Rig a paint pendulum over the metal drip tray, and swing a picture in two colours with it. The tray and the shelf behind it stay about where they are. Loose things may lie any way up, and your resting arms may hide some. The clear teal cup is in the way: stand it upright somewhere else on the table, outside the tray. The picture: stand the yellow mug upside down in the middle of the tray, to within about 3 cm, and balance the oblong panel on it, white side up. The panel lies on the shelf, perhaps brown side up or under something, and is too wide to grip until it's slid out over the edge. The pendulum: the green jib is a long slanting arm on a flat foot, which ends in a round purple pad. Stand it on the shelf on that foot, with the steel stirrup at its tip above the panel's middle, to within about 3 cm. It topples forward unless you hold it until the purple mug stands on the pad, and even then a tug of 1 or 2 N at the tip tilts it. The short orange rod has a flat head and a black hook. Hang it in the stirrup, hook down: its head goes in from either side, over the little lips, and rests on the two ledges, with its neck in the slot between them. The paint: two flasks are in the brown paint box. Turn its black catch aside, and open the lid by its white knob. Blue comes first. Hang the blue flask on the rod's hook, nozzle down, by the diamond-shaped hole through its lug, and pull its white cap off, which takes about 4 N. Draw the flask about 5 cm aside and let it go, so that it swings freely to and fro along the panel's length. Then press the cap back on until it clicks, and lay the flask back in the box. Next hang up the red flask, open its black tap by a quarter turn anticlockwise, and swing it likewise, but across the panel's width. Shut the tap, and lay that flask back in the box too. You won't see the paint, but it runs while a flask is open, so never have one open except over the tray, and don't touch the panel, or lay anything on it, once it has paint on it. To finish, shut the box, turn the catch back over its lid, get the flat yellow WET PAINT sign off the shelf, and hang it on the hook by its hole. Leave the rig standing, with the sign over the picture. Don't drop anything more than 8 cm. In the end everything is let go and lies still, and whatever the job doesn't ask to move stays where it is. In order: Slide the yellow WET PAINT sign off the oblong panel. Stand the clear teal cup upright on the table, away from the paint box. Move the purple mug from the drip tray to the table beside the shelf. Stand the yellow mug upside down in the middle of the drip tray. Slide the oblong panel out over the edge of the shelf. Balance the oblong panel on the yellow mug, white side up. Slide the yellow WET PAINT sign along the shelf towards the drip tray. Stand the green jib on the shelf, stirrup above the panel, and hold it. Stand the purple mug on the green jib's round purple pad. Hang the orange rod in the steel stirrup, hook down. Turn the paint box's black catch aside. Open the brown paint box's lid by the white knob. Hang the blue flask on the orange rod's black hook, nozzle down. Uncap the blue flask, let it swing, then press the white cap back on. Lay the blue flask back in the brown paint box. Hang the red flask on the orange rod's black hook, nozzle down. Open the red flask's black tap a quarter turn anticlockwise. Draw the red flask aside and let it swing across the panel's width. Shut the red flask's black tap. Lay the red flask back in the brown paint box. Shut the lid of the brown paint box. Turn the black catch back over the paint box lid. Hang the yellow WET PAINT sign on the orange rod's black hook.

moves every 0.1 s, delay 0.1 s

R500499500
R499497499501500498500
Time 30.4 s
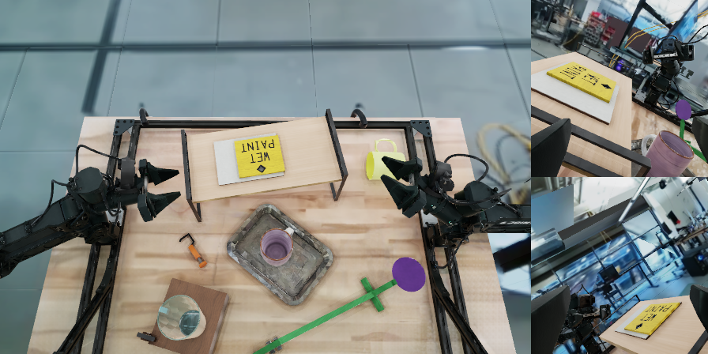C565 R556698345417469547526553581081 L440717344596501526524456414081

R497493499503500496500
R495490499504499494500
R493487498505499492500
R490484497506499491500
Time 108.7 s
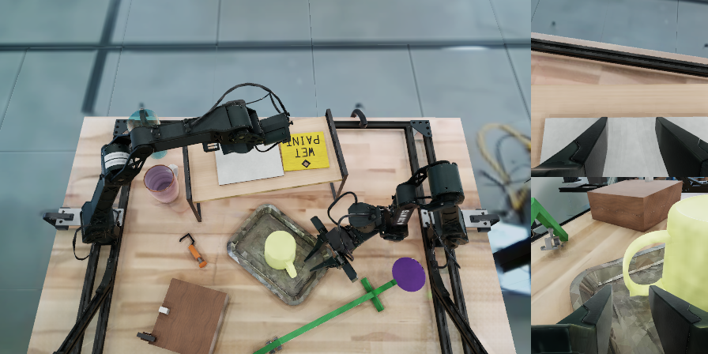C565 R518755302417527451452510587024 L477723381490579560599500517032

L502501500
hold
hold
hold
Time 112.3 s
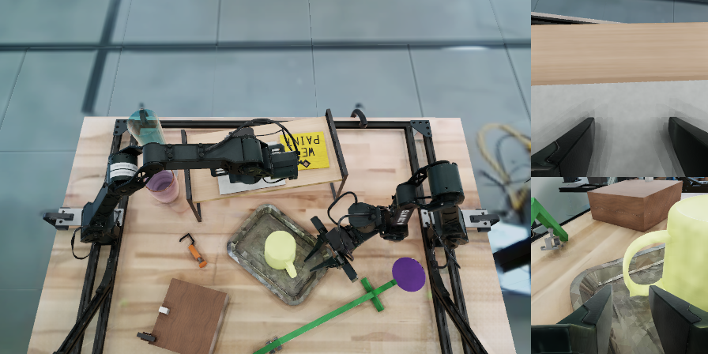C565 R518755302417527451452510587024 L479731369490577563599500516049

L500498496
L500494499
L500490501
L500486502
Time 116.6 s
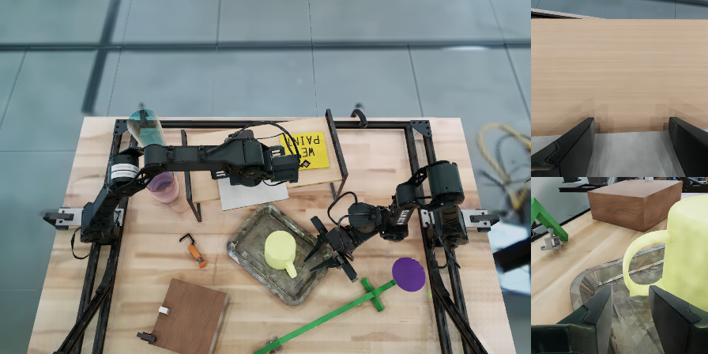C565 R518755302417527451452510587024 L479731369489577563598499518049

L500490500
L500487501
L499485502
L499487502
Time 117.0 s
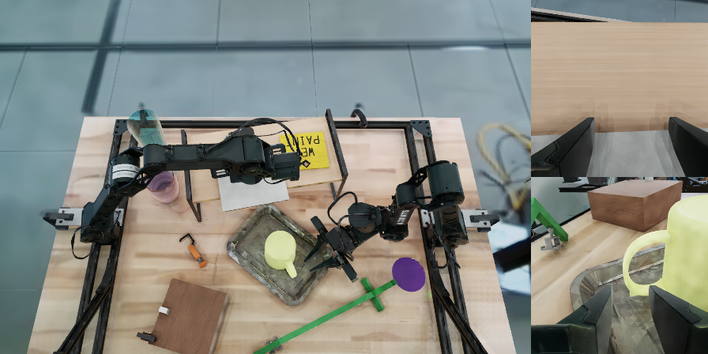C565 R518755302417527451452510587024 L480728368489578561598499518049

L500493501
hold
hold
hold
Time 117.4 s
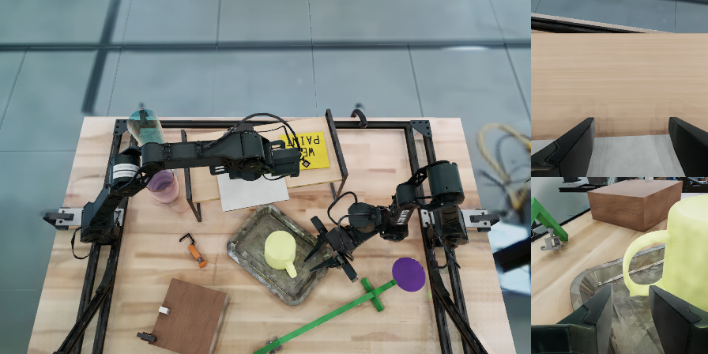C565 R518755302417527451452510587024 L479725368489578561598500518049

L499500500499500501500
L496499501498501502500
L491497503496503503500
L486496505495504504500
L481496505493505505500
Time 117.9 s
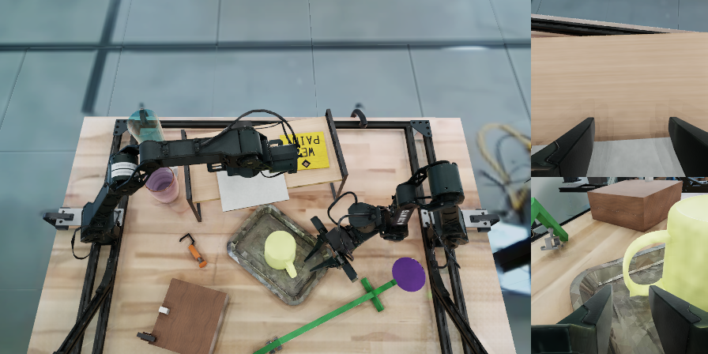C565 R518755302417527451452510587024 L476724370488581558599504515049

L478495505491506505500
L474494505490508505500
L470493505489509505500
L467493503489511505500
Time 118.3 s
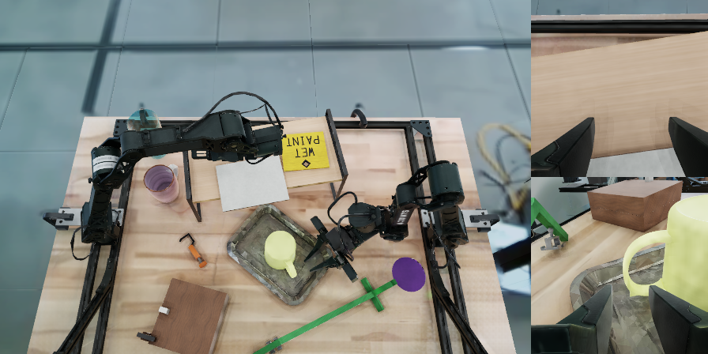C565 R518755302417527451452510587024 L468722371487586549599512506049

L465494501488512505500
L463494499487513504500
L462494497487514503500
L461495494487516501500
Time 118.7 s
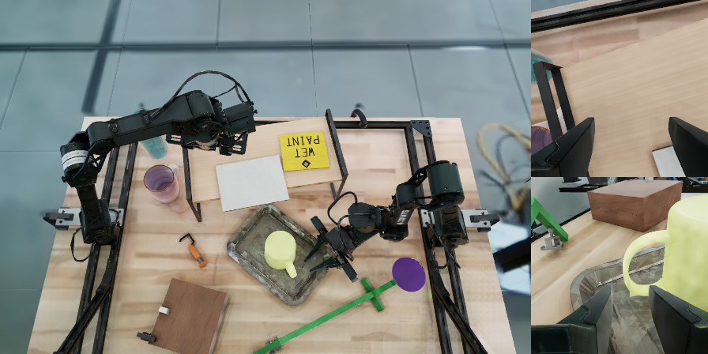C565 R518755302417527451452510587024 L452719372489594533597517485049

L462497491487517500500
L463498488488517499500
L464499486489517497500
L465500484490518496500
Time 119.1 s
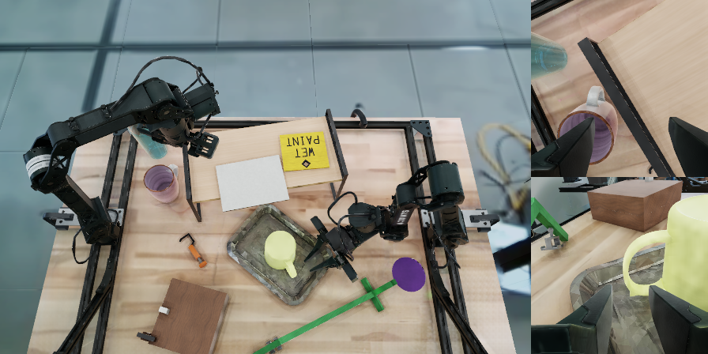C565 R518755302417527451452510587024 L436718367496598517591510460049

L469501482491518495500
L472502481493518494500
L474503480494517493500
L477504480494516492500
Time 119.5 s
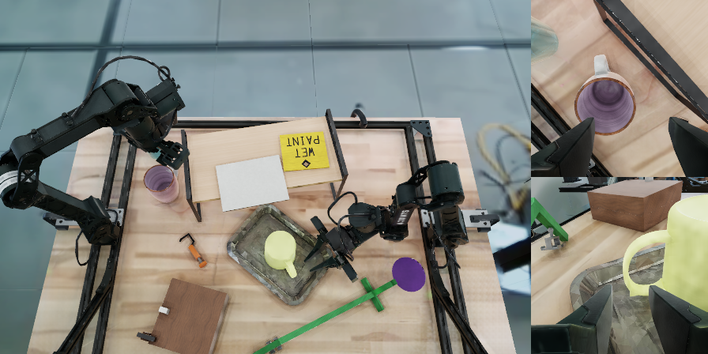C565 R518755302417527451452510587024 L425718360508600505579497439049

L481505481496516491500
L483505481497515491500
L486505482498513492500
L489505484499511492500
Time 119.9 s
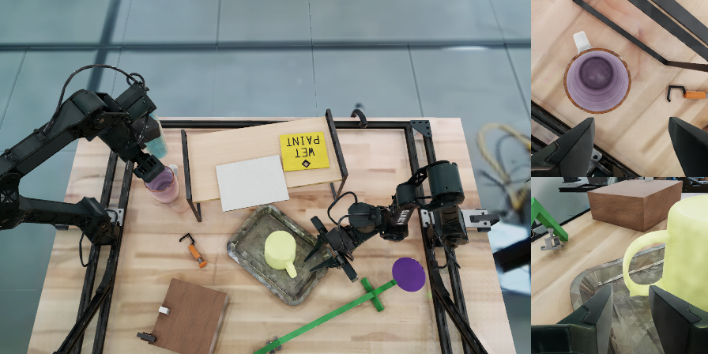C565 R518755302417527451452510587024 L418719353519598497566485426049

L491505486500511493500
L493504488500509494500
L495504491501507495500
L496503493501504496500
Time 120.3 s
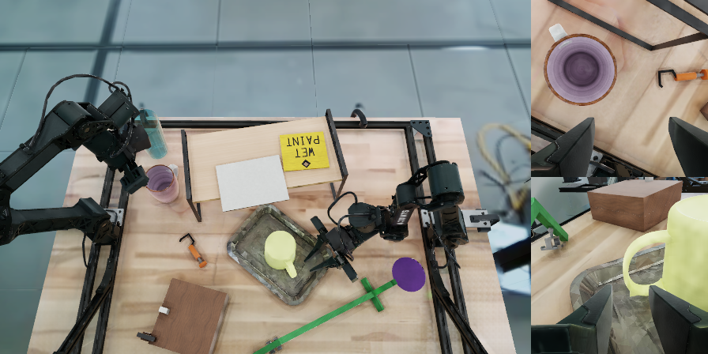C565 R518755302417527451452510587024 L415721347529596493552478417049

L498502496500503498500
L499500498
hold
hold
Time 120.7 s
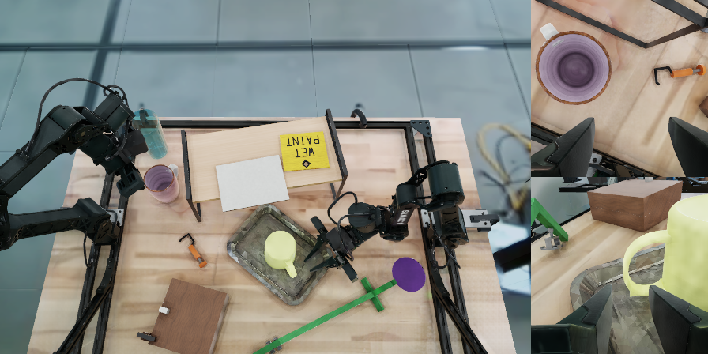C565 R518755302417527451452510587024 L414722347530595493550478416049

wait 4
L500502500500502498500
L499505501501504497500
L498508500502506495500
L498509501503508493500
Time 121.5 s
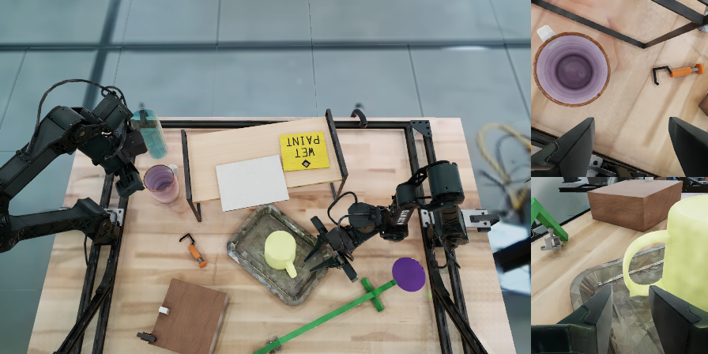C565 R518755302417527451452510587024 L414723347533594492546476415049

L498511501504509492500
L497512501505510491500
L498513502506510490500
L498513502508511490500
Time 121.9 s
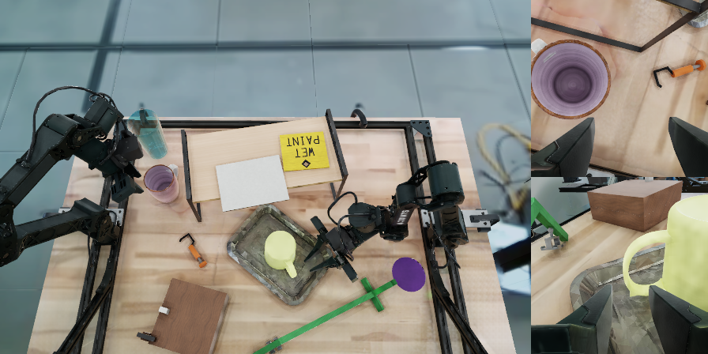C565 R518755302417527451452510587024 L413728347545589492530476408049

L498513502509511490500
L498513503511510490500
L499512504512509490500
L499511503512508491500
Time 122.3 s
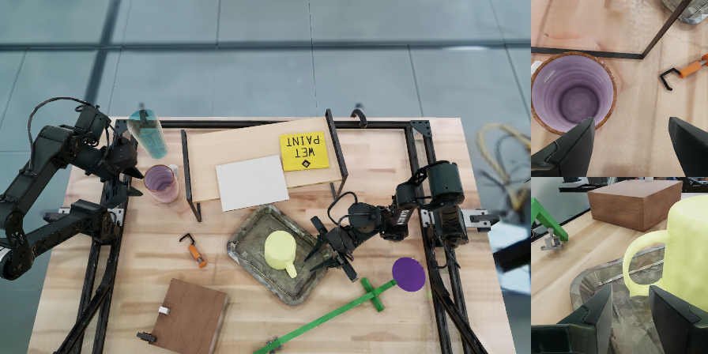C565 R518755302417527451452510587024 L412733348557582497514486402049

L499510503511507492500
L499509503510506493500
L500507503509504495500
L500505502507503497500
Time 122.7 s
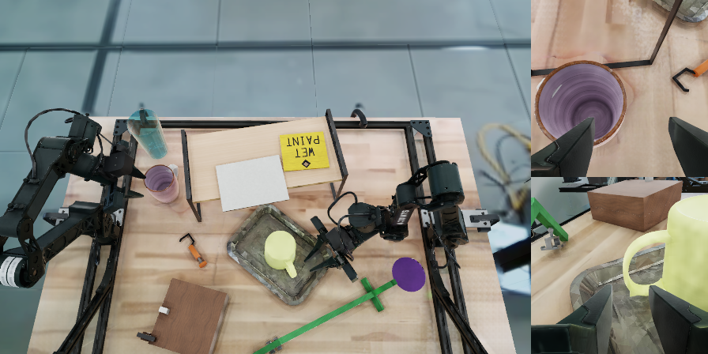C565 R518755302417527451452510587024 L412736349565576503505500400049

L500503501504502498500
hold
hold
hold
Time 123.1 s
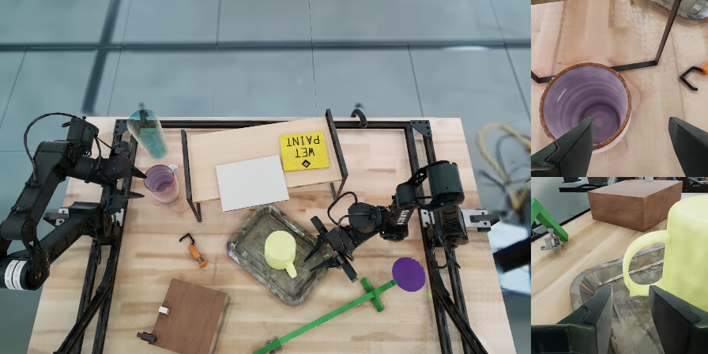C565 R518755302417527451452510587024 L412737350567574504503503400049

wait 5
R503497501
R510491503
R518485505501500499500
R522484506
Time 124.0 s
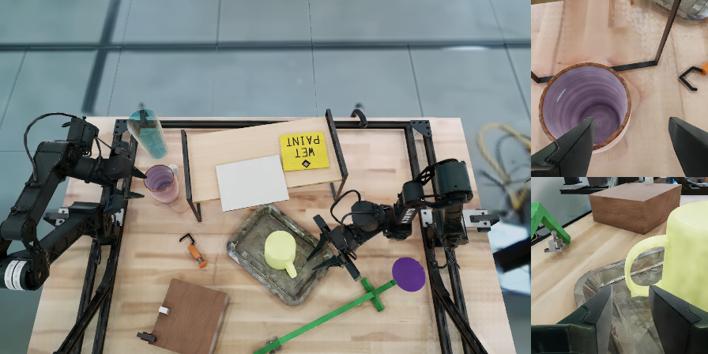C565 R521751303417527451452510587024 L412737350567574504503503400049

R523487504
R516491502
R507497501
hold
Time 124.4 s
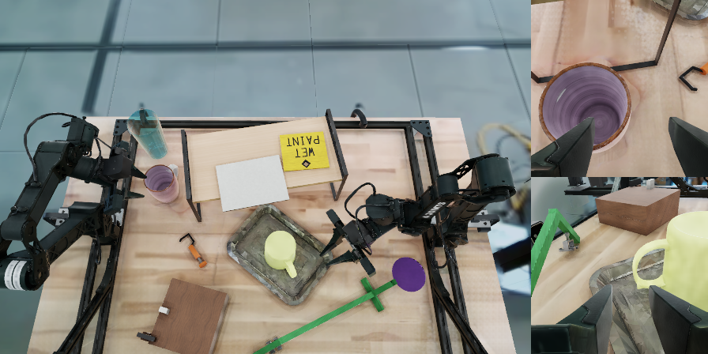C565 R528748304417528451452510587024 L412737350567574504503503400049

hold
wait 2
R500500501501500501500
R498499502503500503500
R495497505506501505500
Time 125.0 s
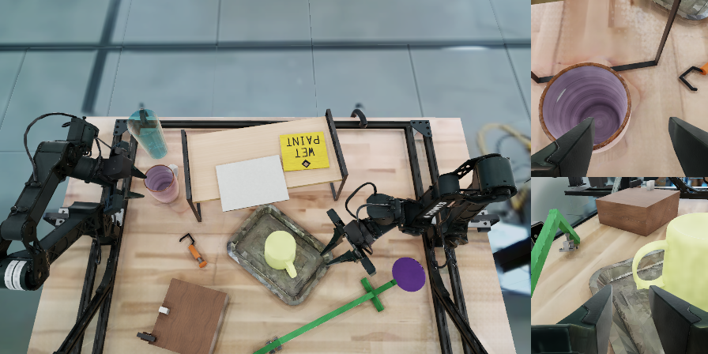C565 R528748304417527451452508587024 L412737350567574504503503400049

R493496509510502507500
R491495512513502508500
R489492514516502510500
R487491516519503512500
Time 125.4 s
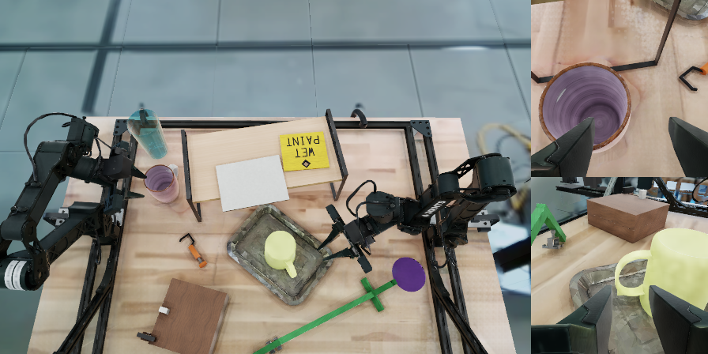C565 R524746308413526457453488588024 L412737350567574504503503400049

R486490518521503513500
R486489520523504513500
R487489521525504512500
R487488523526505512500
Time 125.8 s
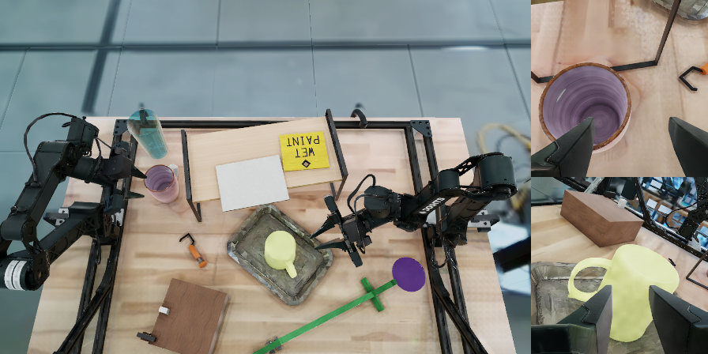C565 R519742316408522469462454580024 L412737350567574504503503400049

R487487524527505511500
R488486524527506511500
R489486524527506510500
R490486524527506509500
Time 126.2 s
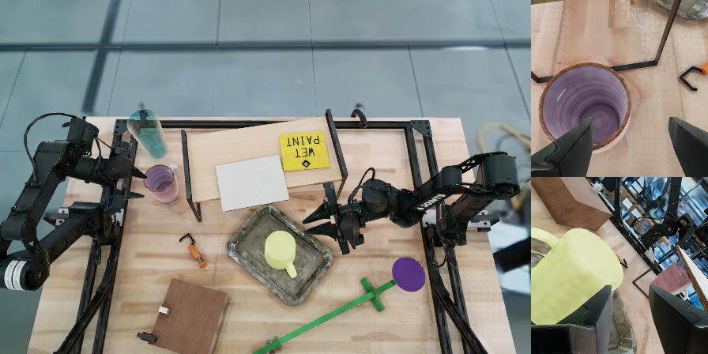C565 R514737325403517482475423558024 L412737350567574504503503400049

R491486524527506508500
R492486523526506506500
R494487521524506505500
R495487520522506505500
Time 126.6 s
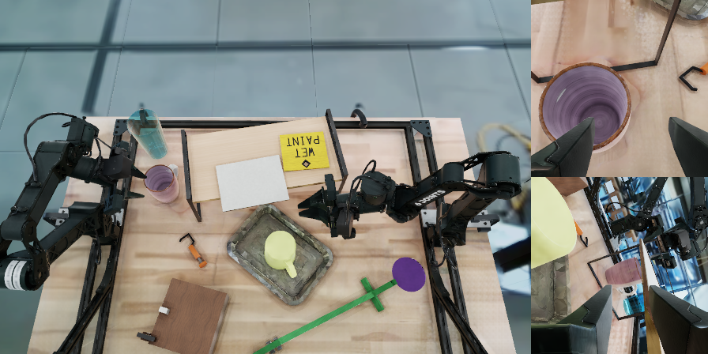C565 R511732334401513494486405528024 L412737350567574504503503400049

R496489517520505504500
R496490515517505503500
R497491512513504502500
R498494509509503501500
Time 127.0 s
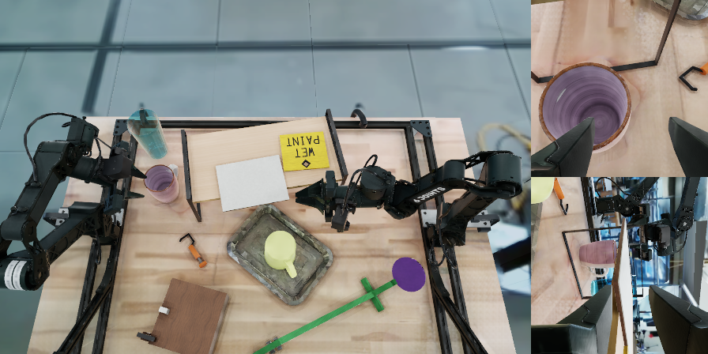C565 R510728340400509502491401507024 L412737350567574504503503400049

R499497506506502501500
R500498503503501501500
hold
hold
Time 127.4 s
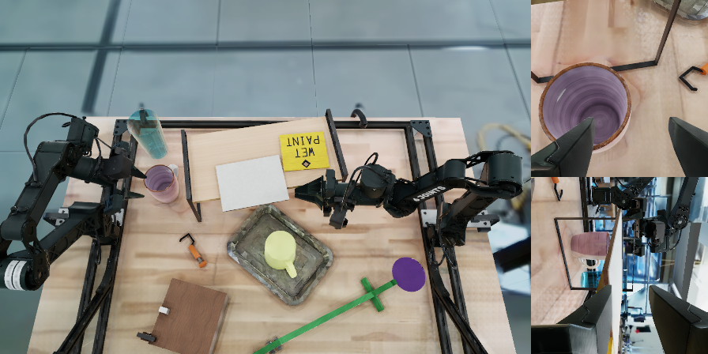C565 R509727342400508504492400500024 L412737350567574504503503400049

hold
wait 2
R496499500500500500517
R493500500500501500517
R490500500500501500511
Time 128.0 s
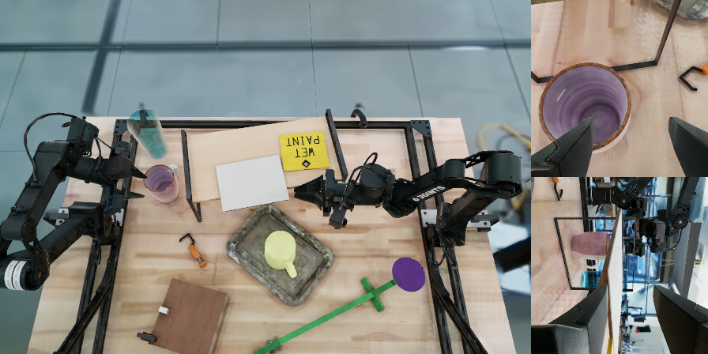C565 R508727342400508505492400500039 L412737350567574504503503400049

R489501500
R490500501
R491500500
R492500500
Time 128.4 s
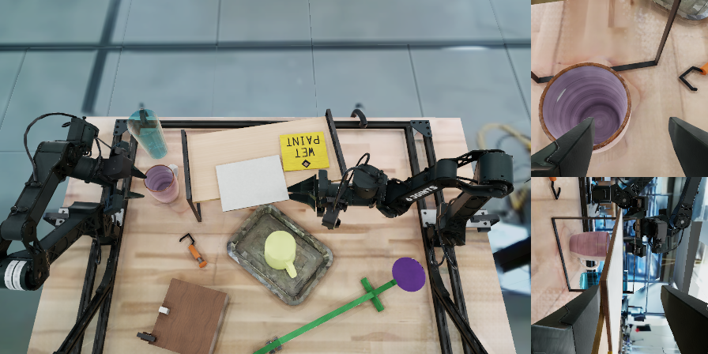C565 R504727342400508505492400500041 L412737350567574504503503400049

R493500501
R493501501
R495500500
R496500501
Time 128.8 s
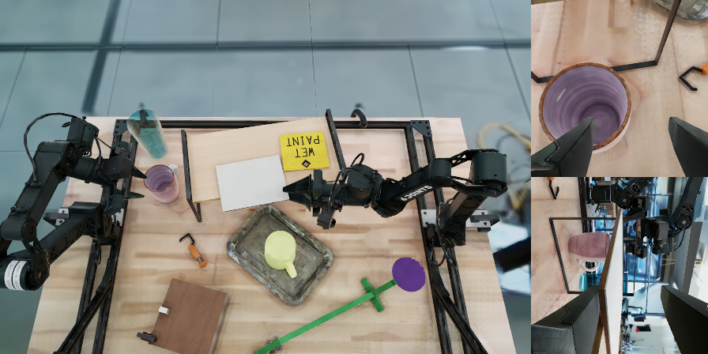C565 R502727342400508505492400500041 L412737350567574504503503400049

R495500500
R495501501
R496501501
R496500501
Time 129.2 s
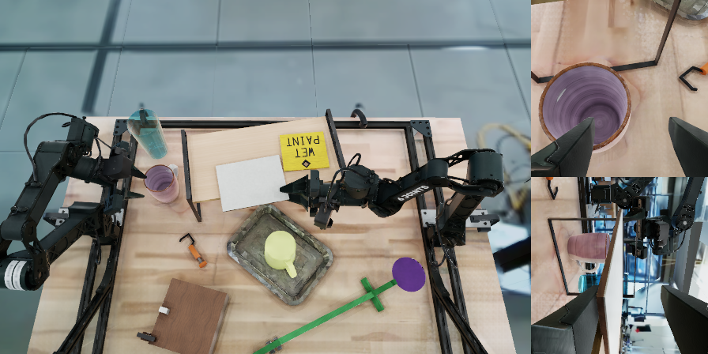C565 R500728342400509505491400500041 L412737350567574504503503400049

R497500500
R498501500499501500460
R499500501499501500460
R500500501500500500471
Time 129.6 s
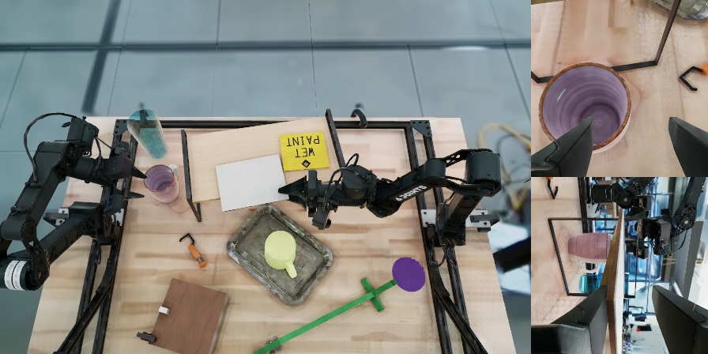C565 R499728342401509506491400500019 L412737350567574504503503400049

R500499500500500500490
hold
hold
hold
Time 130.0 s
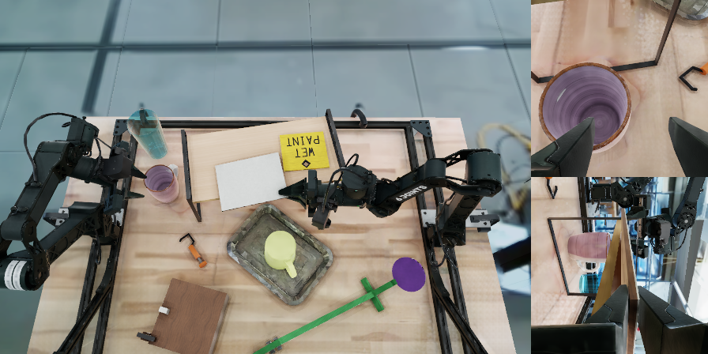C565 R499728342401509506491400501005 L412737350567574504503503400049

R500499500
R500497500
R500493500
R500489500
R500493500
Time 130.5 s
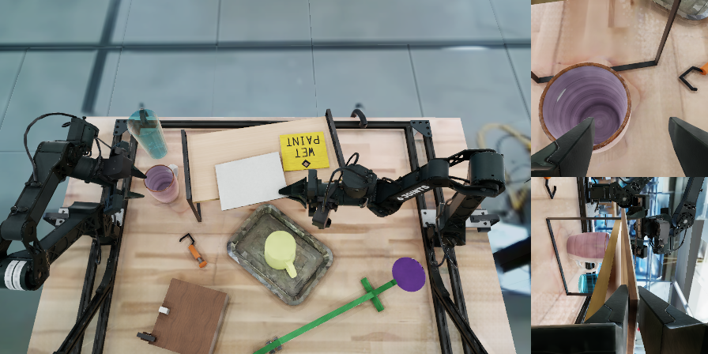C565 R499726342401509506491400501005 L412737350567574504503503400049

R500498500
hold
hold
R503498482501495500496
R513495441501483499496
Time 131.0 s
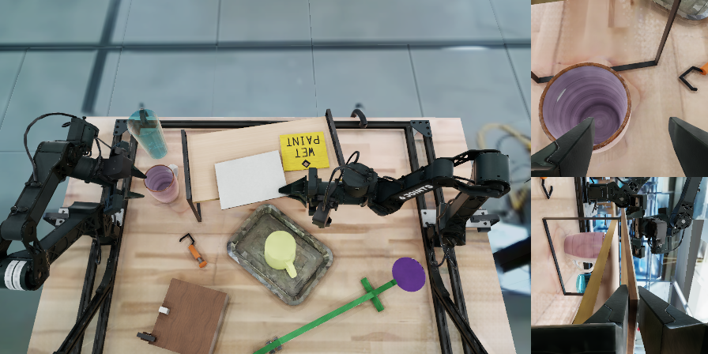C565 R500725341400509505491400500005 L412737350567574504503503400049

R526494411501474497496
R527497425501476497496
R514499466501489499496
R503499493
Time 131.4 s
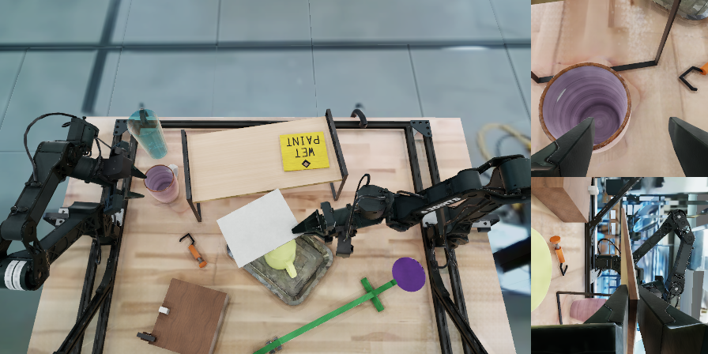C565 R507723314403512477489401497005 L412737350567574504503503400049

hold
hold
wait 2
R501502501500499500496
R504508502500495499496
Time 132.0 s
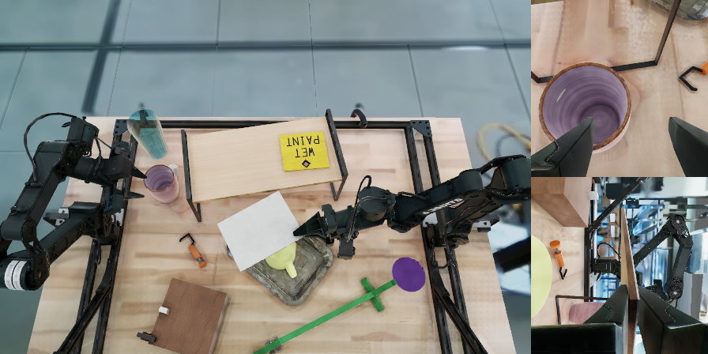C565 R508723314403511477489401496005 L412737350567574504503503400049

R508514502501491499496
R513519502501488499496
R518520503501487499496
R521519503500486499496
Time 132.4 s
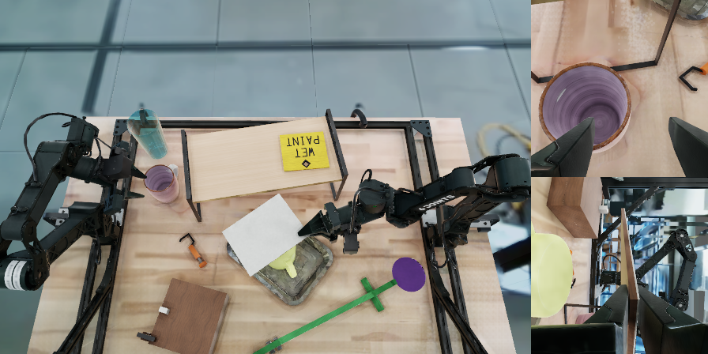C565 R513729315408513463489401495005 L412737350567574504503503400049

R521517502500487499496
R519513501500489500496
R513508500500493500496
R505503500
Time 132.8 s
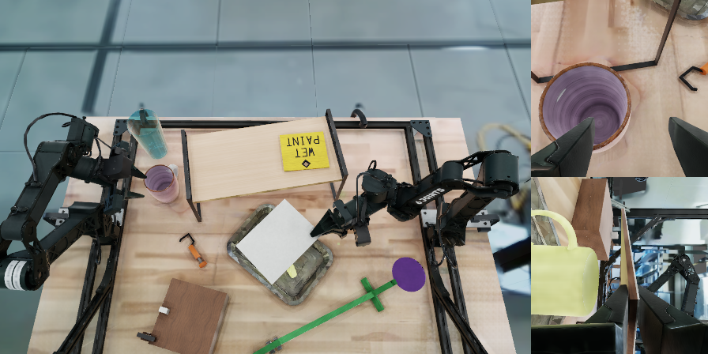C565 R520734316415512449490401493005 L412737350567574504503503400049

hold
hold
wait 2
R500503500
R500505500
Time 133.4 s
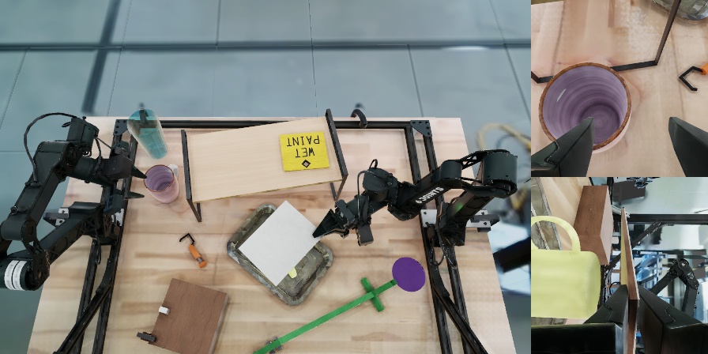C565 R520734316415512449490401494005 L412737350567574504503503400049

R500508500
R500511500
R500513500
R500513500
